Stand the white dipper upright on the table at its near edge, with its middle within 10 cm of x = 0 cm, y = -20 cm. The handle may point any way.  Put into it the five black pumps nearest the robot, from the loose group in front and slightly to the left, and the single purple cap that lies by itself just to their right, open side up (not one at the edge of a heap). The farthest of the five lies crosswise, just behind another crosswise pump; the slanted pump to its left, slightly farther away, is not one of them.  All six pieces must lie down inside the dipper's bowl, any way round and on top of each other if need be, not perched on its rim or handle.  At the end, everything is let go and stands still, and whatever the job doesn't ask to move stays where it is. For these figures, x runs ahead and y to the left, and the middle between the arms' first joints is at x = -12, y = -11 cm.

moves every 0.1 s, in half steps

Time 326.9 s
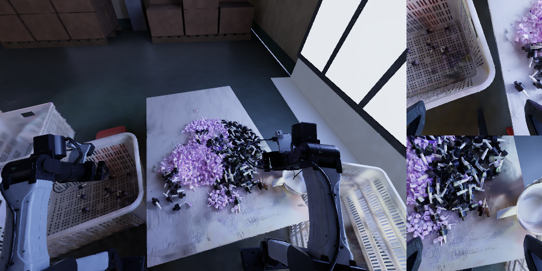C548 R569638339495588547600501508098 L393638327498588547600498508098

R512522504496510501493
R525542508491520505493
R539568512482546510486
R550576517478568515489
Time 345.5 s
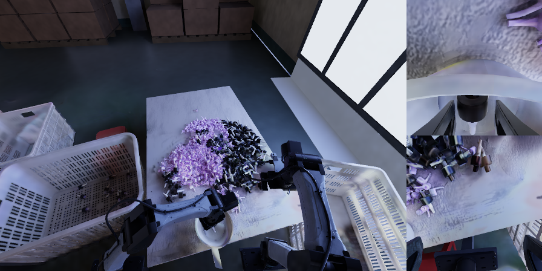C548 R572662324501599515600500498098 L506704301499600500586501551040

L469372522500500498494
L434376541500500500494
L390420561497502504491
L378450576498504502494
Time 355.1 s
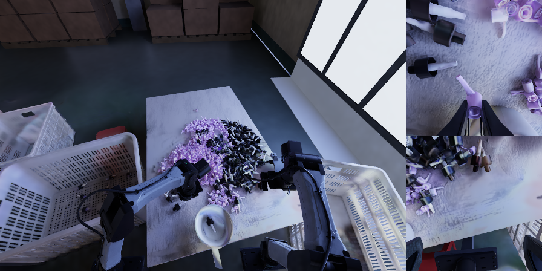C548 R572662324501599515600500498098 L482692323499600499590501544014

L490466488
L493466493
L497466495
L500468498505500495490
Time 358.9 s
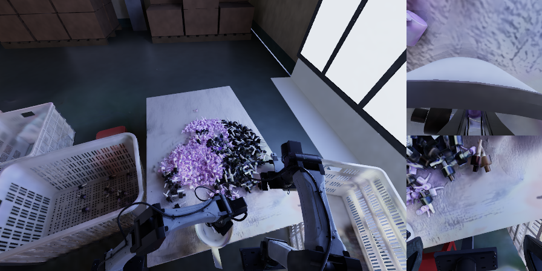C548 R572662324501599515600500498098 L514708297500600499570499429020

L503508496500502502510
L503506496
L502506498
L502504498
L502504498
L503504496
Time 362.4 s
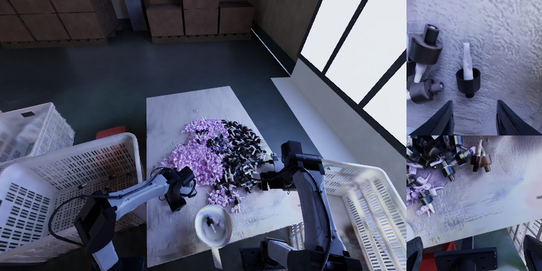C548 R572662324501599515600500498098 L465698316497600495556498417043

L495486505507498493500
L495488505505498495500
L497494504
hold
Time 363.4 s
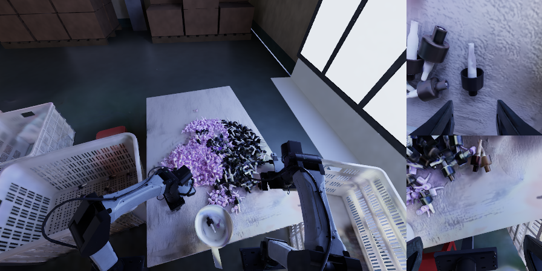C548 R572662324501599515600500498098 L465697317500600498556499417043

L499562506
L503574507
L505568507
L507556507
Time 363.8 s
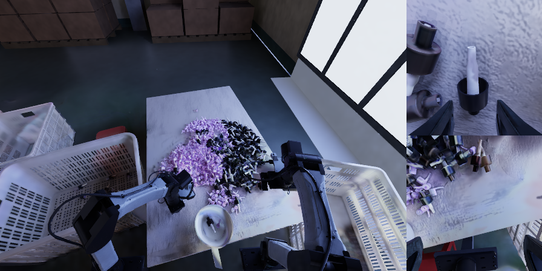C548 R572662324501599515600500498098 L464706316499600497556498417043

L509532509
L507520507
L505514505
L502514500
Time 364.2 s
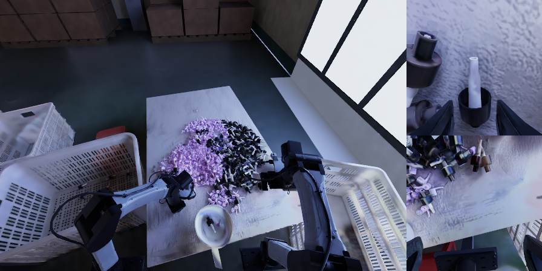C548 R572662324501599515600500498098 L465708317500600499556499417043

L500514498
L498514498
L498512498497500504460
L500508498498500502460
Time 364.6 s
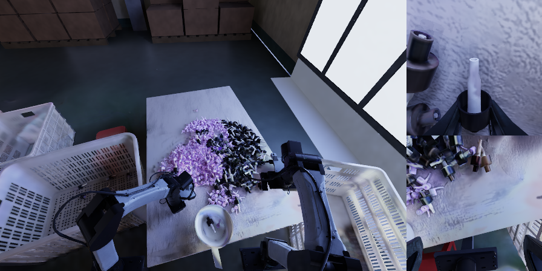C548 R572662324501599515600500498098 L464709317499600498556499417029

L500502500500500500473
L502502500500500500473
L500502500500500500473
L500488498
L500472498
L502440498
L504408501
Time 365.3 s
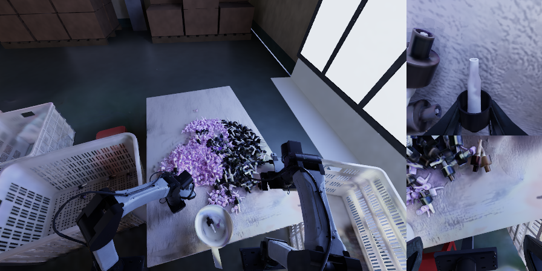C548 R572662324501599515600500498098 L465707317499600497556498417029

L515386494
L520376485
L517394476
L512416469
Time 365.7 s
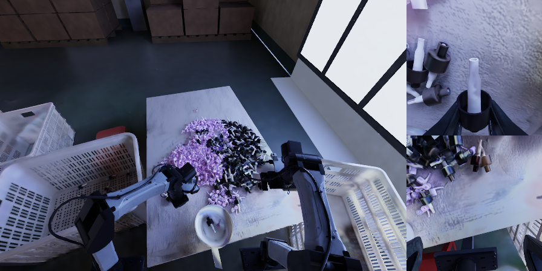C548 R572662324501599515600500498098 L469693318500600499555499417029

L500444474
L493460479
L494466487
L499468492
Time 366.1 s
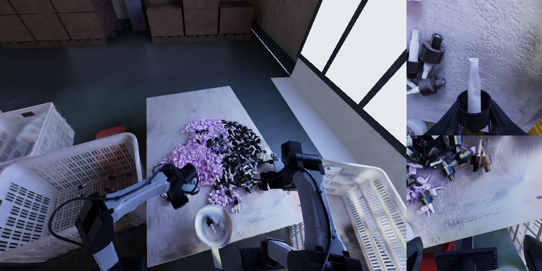C548 R572662324501599515600500498098 L469691316498600496555498417029

L501468494
L503468496505498497490
L503470496505498497490
L502480498
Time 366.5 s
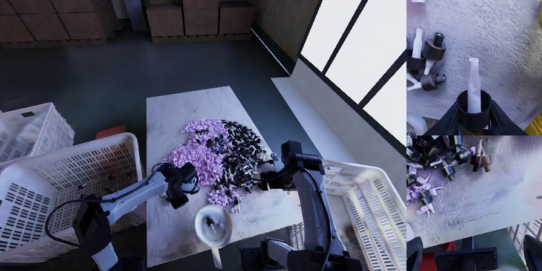C548 R572662324501599515600500498098 L469688316499600498556499417029

L500492498
hold
hold
hold
L502504502
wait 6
L520496487
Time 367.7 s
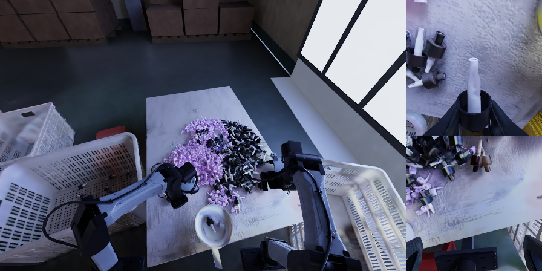C548 R572662324501599515600500498098 L469686315499600498557499418029

L540490473
L578486446
L602488423498500502490
L616496409495498503490
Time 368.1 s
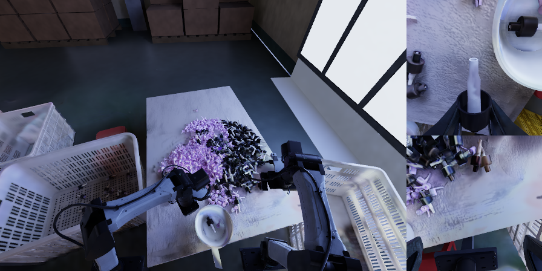C548 R572662324501599515600500498098 L484683307502600500552499415029

L619504404495494505490
L601544417495490505490
L583580429495488507490
L542610459495488507490
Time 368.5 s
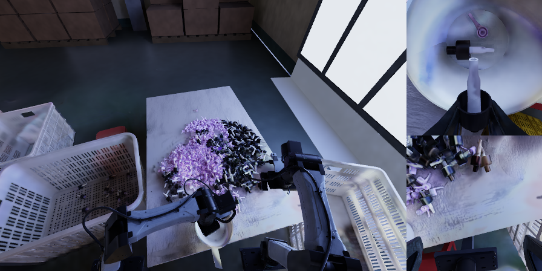C548 R572662324501599515600500498098 L501689292499600499550499413029

L522622487497488504490
L506602503500490500490
L505580507501492496490
L511548510501496494490
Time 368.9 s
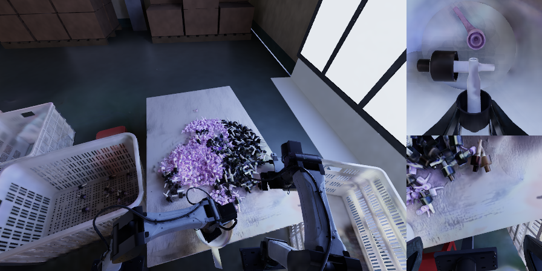C548 R572662324501599515600500498098 L502703290498600498553500415029

L509530507
L503520507
L495518503
L492514503497496504514
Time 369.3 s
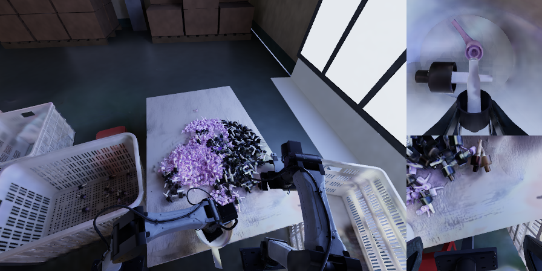C548 R572662324501599515600500498098 L504704291501600499553499415029

L490512503497496504512
L490510501497498504510
L490510501
L490510503
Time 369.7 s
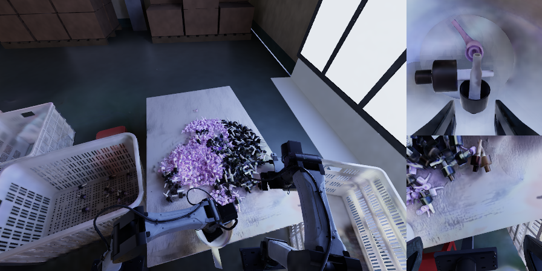C548 R572662324501599515600500498098 L504704291501600499553499415040

L490510503
L490510503
L490508501
L492508501
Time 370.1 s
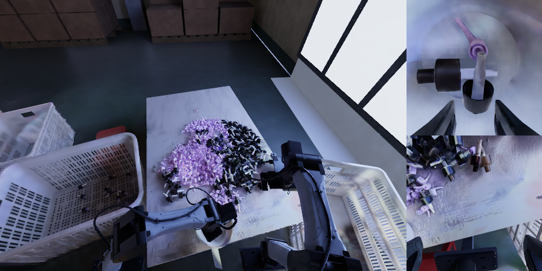C548 R572662324501599515600500498098 L503704291500600499554499416040

L496506499
hold
hold
hold
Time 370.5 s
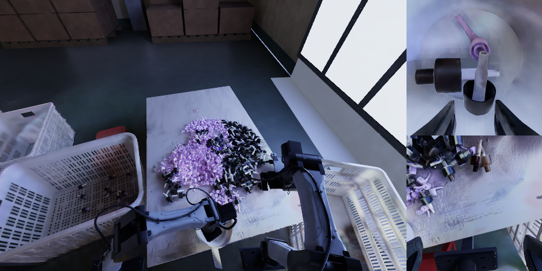C548 R572662324501599515600500498098 L503705291499600499554499416040

hold
L500476500
L500454500
L495408509500502500500
L493368519500506498500
L462378557500514498491
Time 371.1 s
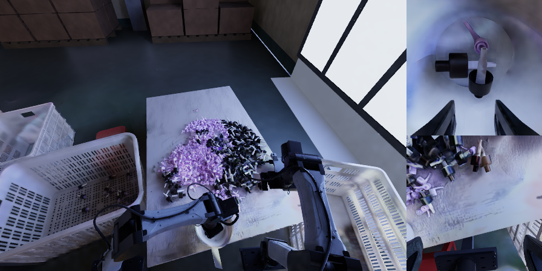C548 R572662324501599515600500498098 L504697293499600498554499416040

L427404589500524500491
L397446613499532504486
L396464623500538502491
L406482620503544496489
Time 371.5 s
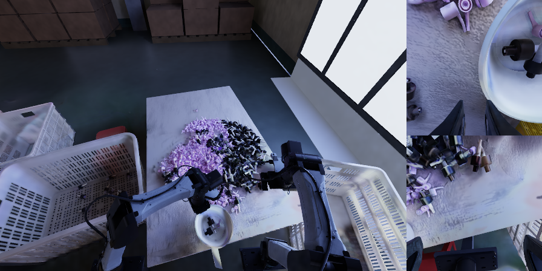C548 R572662324501599515600500498098 L489690314497600496547498412021

L413496617505548495493
L422516612505548495500
L430532611507548493500
L451538592507538495500
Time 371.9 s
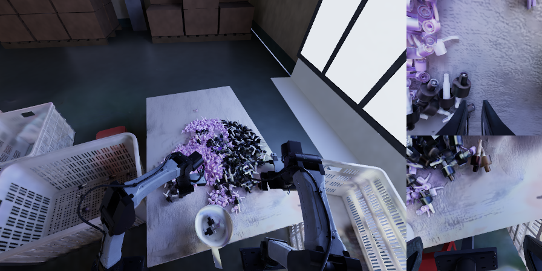C548 R572662324501599515600500498098 L474692332498600496533497406016

L466542570504530499500
L490526539504522499500
L505508521505516497500
L511494510507512495500
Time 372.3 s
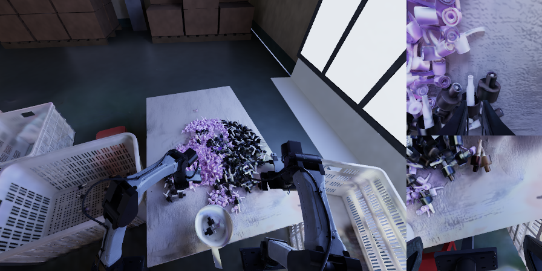C548 R572662324501599515600500498098 L470698338497600496526496403016

L511492508505508497500
L511492506505506497500
L510492503505506497500
L510492503505504497500
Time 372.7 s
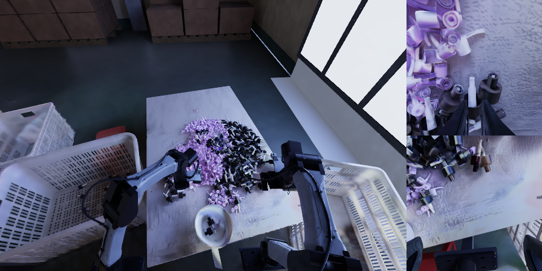C548 R572662324501599515600500498098 L470698339498600496524497403016

L508492503
L506492503
L504492501
L504492501
L502492500
L502492500
L502492500
L502494500
L500494502
L500494502
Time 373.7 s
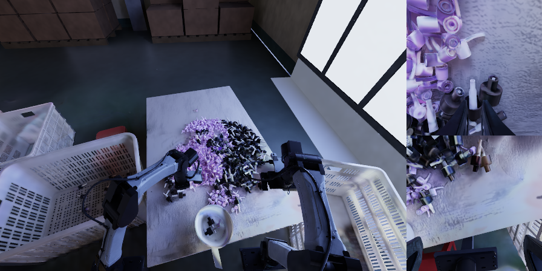C548 R572662324501599515600500498098 L471698339498600497523498403016

L500494502
L500494502
L500496500
hold
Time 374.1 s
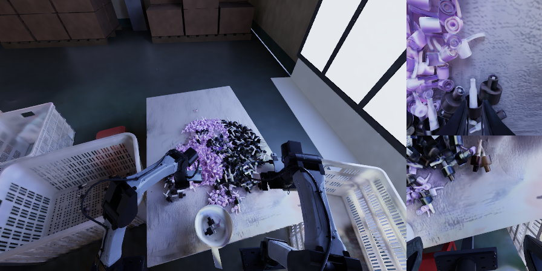C548 R572662324501599515600500498098 L471697339499600498523498403016

hold
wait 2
L502522502
L503542505
L504552503
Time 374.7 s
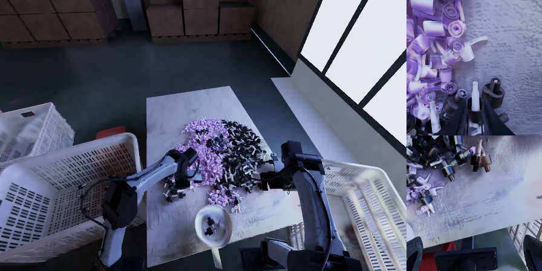C548 R572662324501599515600500498098 L472698340500600499523499403016

L500558498
L498558498
L499558496495500503500
L499556496493500505500
